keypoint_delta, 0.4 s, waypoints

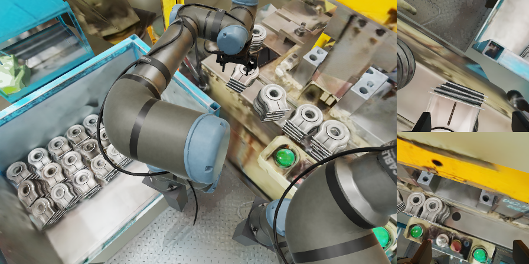R 547 235 127, 23 87 43, 88 0 -47, 88. L 149 705 632, 3 100 -2, -96 4 26, 88. Camera 1261, 1 89 46, 100 -1 0

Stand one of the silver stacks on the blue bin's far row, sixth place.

L523521495504496528476502464
